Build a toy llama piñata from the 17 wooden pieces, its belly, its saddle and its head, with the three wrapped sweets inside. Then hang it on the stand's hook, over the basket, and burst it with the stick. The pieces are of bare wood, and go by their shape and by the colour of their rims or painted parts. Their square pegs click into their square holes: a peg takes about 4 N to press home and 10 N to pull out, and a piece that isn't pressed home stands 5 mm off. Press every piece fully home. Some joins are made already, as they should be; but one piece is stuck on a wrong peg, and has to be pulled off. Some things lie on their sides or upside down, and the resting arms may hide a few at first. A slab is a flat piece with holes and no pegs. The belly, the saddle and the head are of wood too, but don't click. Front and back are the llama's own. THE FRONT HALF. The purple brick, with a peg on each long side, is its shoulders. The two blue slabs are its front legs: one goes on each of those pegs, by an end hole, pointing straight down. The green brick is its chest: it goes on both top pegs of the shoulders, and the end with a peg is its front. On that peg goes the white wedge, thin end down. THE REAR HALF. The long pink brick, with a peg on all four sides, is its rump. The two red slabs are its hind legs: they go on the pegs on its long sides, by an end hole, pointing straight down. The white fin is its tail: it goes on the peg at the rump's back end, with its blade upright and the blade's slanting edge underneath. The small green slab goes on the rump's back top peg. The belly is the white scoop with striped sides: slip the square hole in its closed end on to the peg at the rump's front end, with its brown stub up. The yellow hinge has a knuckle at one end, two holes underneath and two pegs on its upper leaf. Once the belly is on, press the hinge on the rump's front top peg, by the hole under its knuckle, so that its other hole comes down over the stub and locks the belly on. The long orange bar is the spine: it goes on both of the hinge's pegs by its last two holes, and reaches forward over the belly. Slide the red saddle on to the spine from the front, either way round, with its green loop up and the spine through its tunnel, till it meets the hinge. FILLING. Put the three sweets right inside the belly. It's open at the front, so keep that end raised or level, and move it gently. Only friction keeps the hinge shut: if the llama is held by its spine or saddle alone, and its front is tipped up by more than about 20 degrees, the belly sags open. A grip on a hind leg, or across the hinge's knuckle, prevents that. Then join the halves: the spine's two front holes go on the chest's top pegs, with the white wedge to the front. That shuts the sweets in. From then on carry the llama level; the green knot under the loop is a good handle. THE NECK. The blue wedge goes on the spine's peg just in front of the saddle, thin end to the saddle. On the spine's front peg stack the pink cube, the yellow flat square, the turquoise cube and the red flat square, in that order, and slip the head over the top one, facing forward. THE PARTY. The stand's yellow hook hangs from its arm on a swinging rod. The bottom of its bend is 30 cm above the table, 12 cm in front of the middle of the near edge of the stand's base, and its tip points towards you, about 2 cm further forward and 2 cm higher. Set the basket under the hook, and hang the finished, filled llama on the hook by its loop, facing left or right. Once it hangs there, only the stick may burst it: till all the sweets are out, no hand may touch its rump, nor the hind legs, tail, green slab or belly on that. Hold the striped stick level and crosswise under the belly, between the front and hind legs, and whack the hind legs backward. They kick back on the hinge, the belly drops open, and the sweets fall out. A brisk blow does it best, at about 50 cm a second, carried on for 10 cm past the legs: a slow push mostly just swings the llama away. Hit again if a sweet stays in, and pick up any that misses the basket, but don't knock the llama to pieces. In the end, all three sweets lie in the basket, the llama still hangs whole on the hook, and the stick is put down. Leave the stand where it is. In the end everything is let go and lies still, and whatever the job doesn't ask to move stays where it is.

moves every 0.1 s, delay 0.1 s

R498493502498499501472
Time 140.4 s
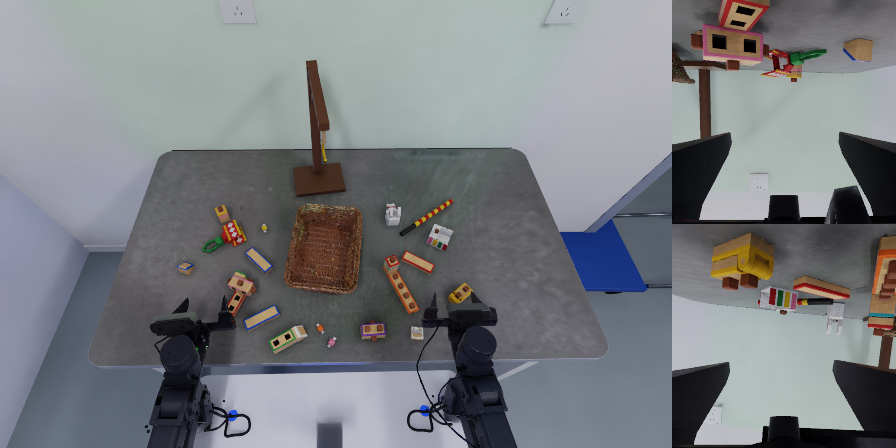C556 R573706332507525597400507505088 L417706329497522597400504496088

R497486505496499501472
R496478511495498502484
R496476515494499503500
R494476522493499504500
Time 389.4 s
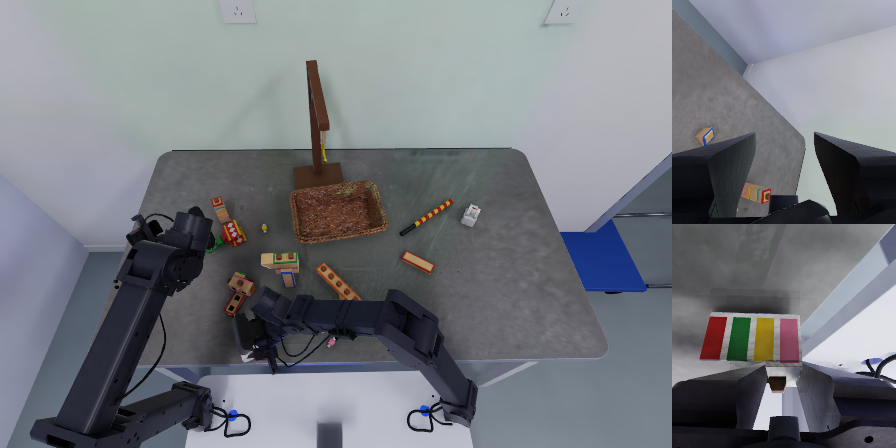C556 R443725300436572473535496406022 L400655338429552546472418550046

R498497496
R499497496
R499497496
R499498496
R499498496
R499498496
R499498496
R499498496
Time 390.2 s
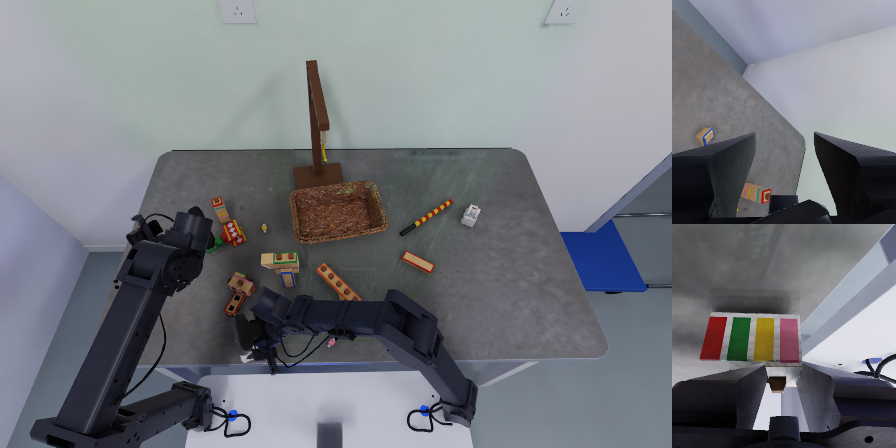C556 R443725300435571473535496407022 L400655338429552546472418550046

R499498497
R499499498
hold
hold
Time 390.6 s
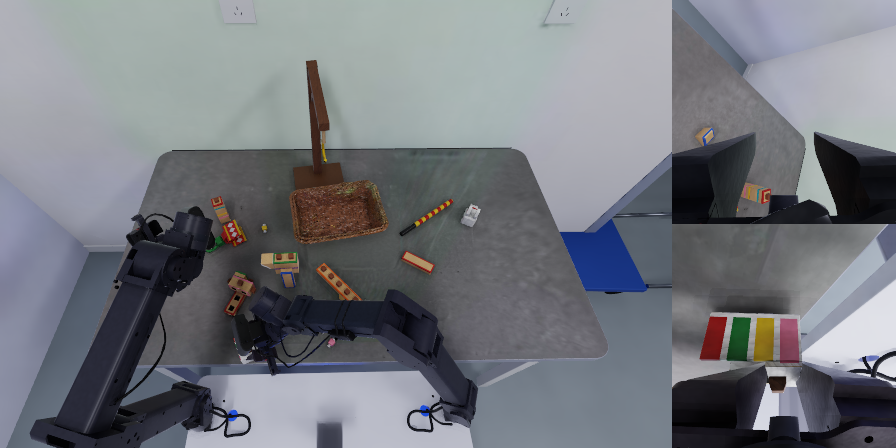C556 R442724299435570471536496407022 L400655338429552546472418550046

R500502500
R500506500
R500508500
R501507499
R501506500
R500507500
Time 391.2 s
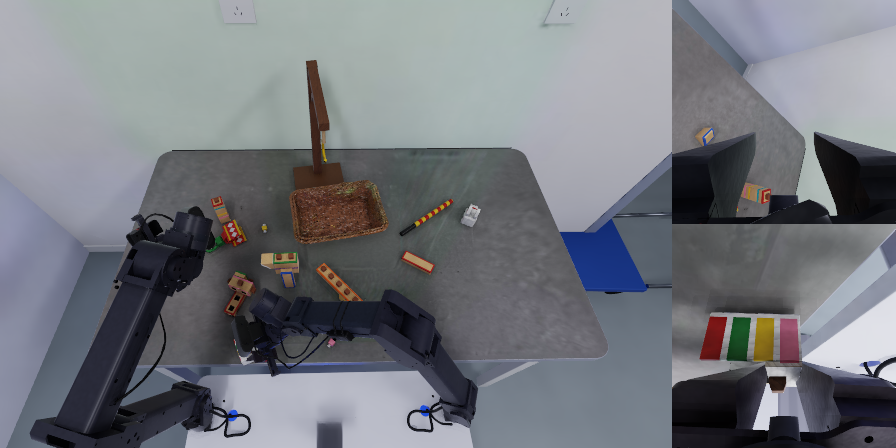C556 R442726299435570471537496407022 L400655338429552546472418550046

R501506500
R501503500
hold
hold
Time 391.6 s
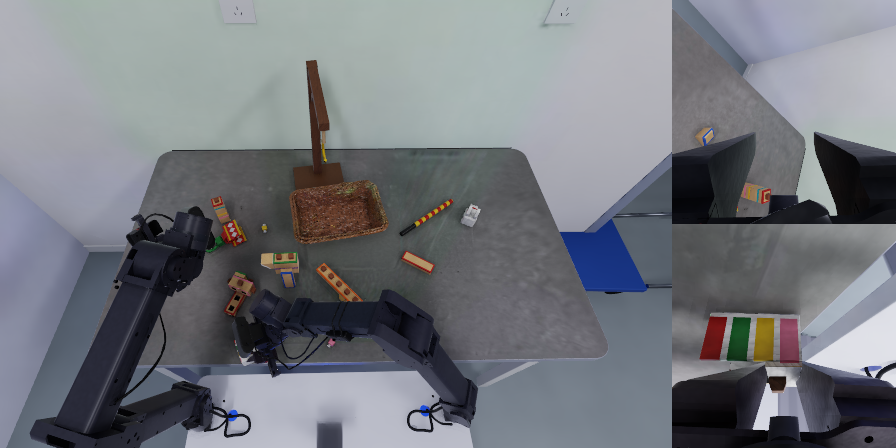C556 R442728299435570471537496407022 L400655338429552546472418550046

hold
hold
R501500500500500500516
R501501500500500500516
R500501500500501500513
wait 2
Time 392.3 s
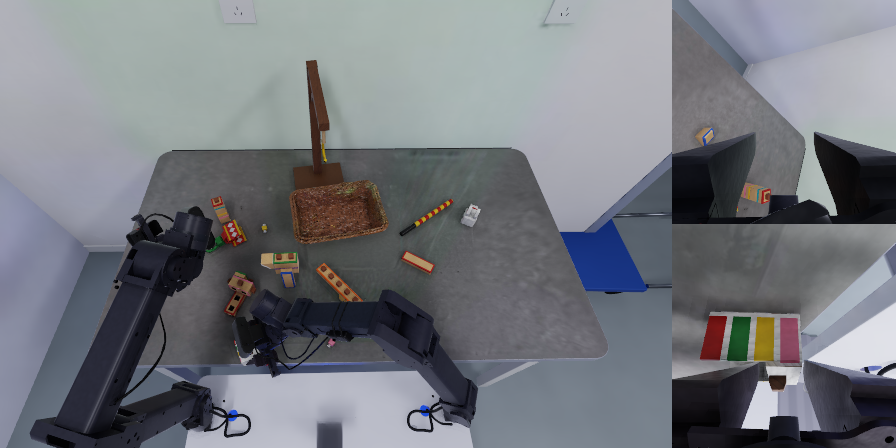C556 R442728299435570471537496407037 L400655338429552546472418550046

hold
hold
R510491505
R519481509
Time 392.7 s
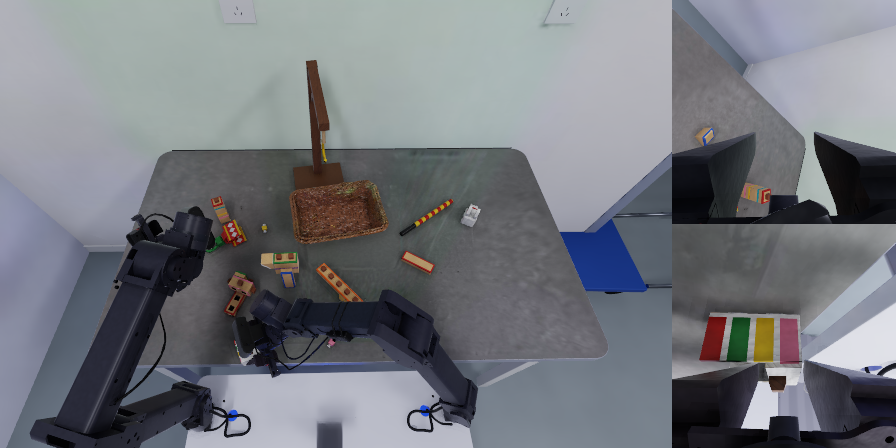C556 R443728299435570471536495407037 L400655338429552546472418550046

R526477517499500500513
R528480519496500501513
R530485518495500501507
R530487518493500502500
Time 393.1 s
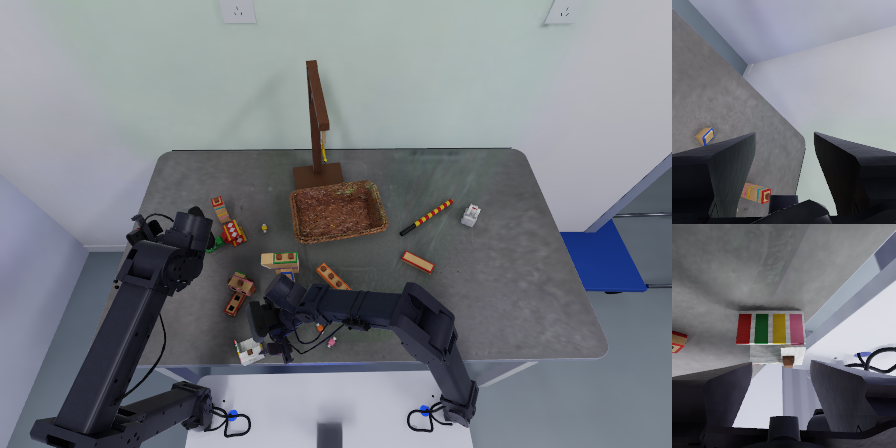C556 R453719307433569471534493406049 L400655338429552546472418550046

R530487519492500504500
R530487520492500504500
R520491512495499503500
R520489510495500504500
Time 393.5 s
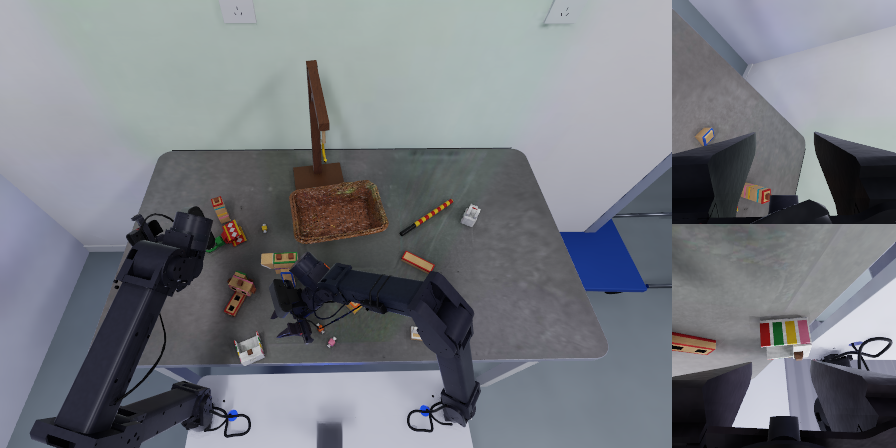C556 R462715315430564467532486406049 L400655338429552546472418550046

R525487512493500505500
R530484518492502506500
R522490512495501505500
R521491510496501505500
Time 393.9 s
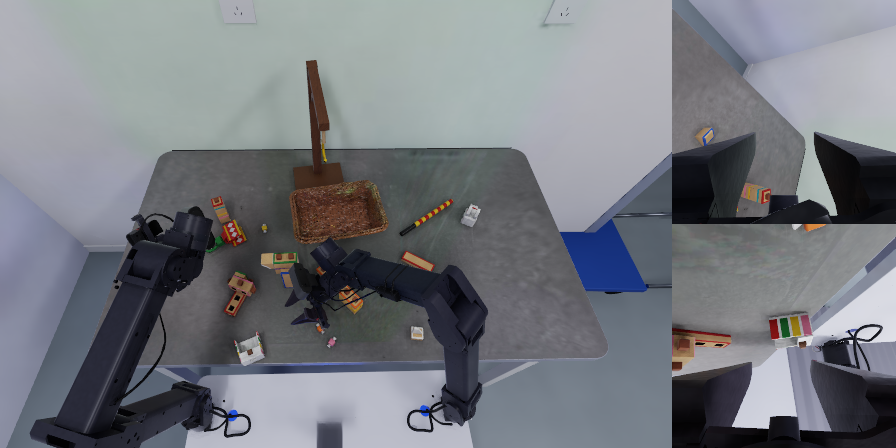C556 R471711322426557464530481407049 L400655338429552546472418550046

R525490513496503506500
R531489520495505506500
R520492513497503504500
R520494511498503504500
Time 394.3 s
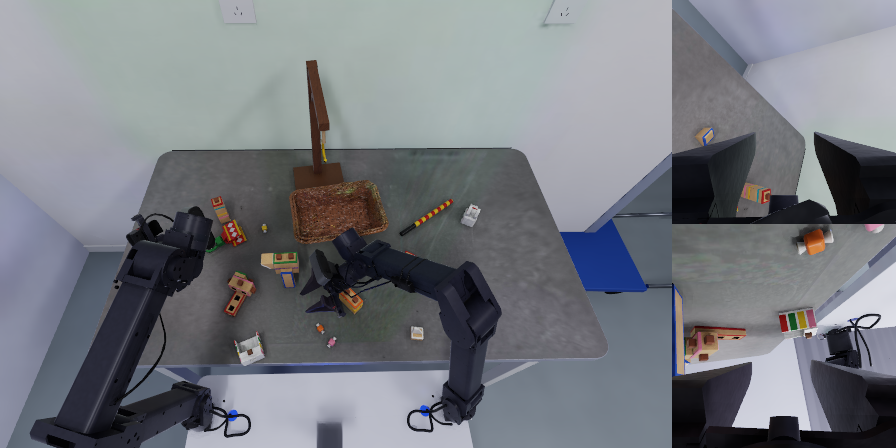C556 R481708329421550466526478406049 L400655338429552546472418550046

R525494514498504505500
R532494522498506506500
R521496514499504504500
R521497511499504503500
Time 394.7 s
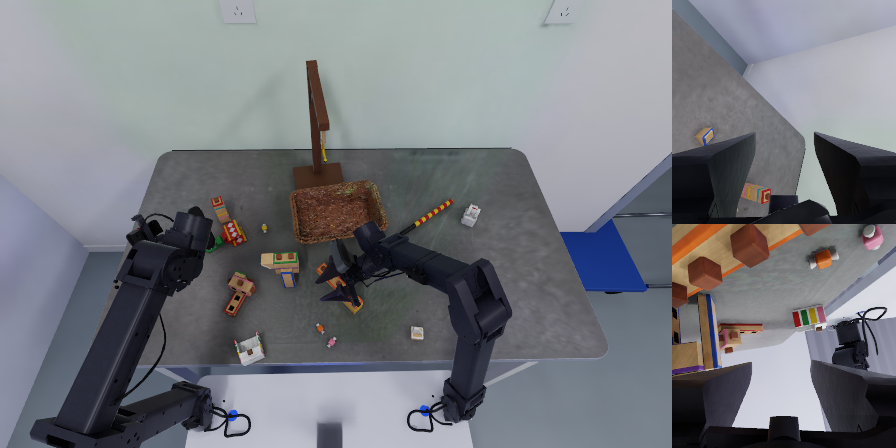C556 R490707336416546471520478405049 L400655338429552546472418550046

R525497513500505503500
R533498520500508504500
R522498512500505503500
R521499510500505503500
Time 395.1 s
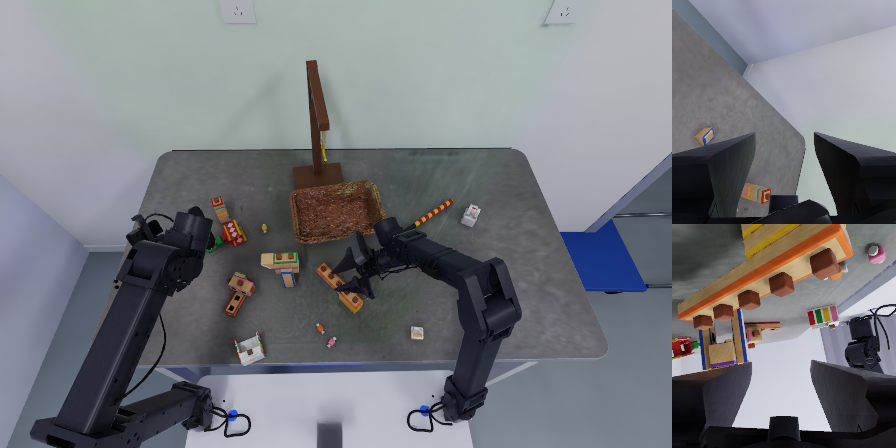C556 R500707343412543479513478403049 L400655338429552546472418550046

R526500512501506502500
R534502518501508502500
R522501511501505502500
R522502508501505502500
